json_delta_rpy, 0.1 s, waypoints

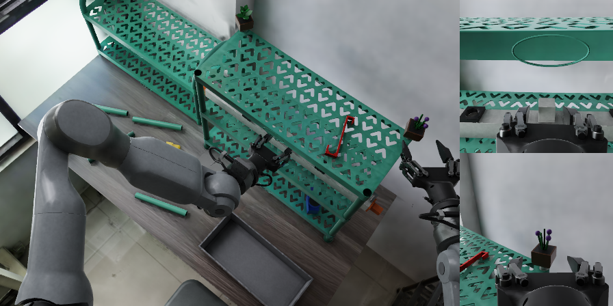R 751 -113 484, 76 59 -28, 62 -79 1, 76. L 665 170 306, 94 -3 -34, -3 -100 0, 56. Camera 155 -40 1320, 34 27 -90, 62 -79 0

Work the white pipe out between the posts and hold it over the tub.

{"right": {"position": {"x": 0.1, "y": 0.2, "z": -0.5}, "rotation": {"roll": 0.7, "pitch": -0.2, "yaw": 0.0}, "grip": 0.85}, "left": {"position": {"x": 4.4, "y": -0.1, "z": -1.7}, "rotation": {"roll": -0.3, "pitch": -0.1, "yaw": -0.6}, "grip": 0.00}}
